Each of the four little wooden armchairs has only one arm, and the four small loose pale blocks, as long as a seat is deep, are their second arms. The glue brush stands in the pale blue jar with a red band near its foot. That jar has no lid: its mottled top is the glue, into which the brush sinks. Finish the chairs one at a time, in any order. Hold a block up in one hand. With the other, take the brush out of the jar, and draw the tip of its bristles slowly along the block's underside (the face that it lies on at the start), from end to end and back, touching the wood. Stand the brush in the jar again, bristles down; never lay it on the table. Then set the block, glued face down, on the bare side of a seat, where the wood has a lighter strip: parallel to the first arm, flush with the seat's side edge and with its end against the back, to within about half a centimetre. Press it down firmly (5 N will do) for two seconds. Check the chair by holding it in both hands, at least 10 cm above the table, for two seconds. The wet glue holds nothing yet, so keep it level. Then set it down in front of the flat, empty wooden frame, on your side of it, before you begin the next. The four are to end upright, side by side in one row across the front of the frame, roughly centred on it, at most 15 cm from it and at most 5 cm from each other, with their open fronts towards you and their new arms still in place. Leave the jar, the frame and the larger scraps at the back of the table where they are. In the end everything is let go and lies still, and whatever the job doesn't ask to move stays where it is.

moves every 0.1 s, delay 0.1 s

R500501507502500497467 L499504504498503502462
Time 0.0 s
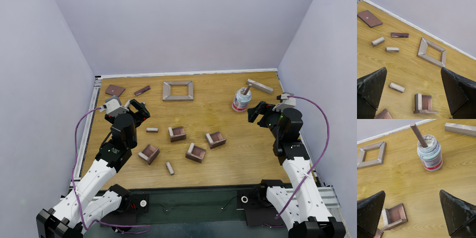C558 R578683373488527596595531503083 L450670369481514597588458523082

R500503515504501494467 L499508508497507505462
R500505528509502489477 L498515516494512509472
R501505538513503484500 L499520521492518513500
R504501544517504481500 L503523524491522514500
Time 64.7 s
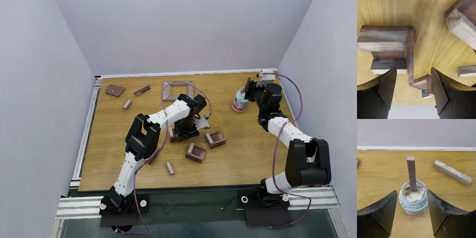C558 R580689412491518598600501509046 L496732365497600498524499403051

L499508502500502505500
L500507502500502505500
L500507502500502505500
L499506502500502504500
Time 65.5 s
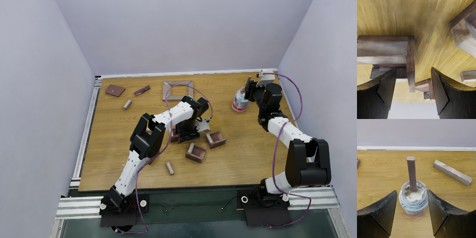C558 R580689412491518598600501509046 L496736366491600497522499402051

hold
hold
L499500501500501501495
L499500500500501501495
L499500500500501501491
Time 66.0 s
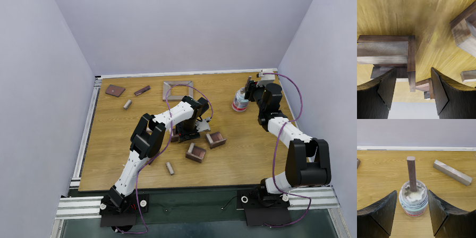C558 R580690412491518598600501509046 L496736366490600497522499402049

L499500500500501501491
L500500499499501501491
L500500499499501501491
L500500499500501500491
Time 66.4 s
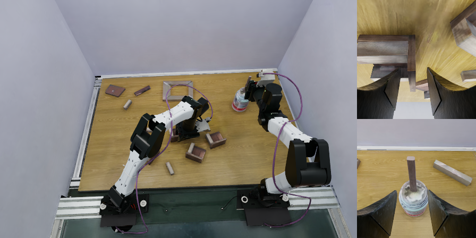C558 R580690412491518598600501509046 L496736366490599497522499402038

L500500499500501500491
L500500499500501500491
L500500499500501500491
L499500499500501500491
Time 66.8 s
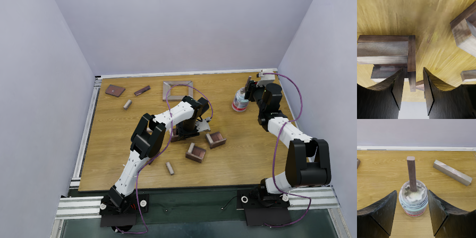C558 R580690412491518598600501509046 L496736366490599497522499402025

L499500499500501500491
L500500499500501500491
L500500499500501500492
L499500499500501500494
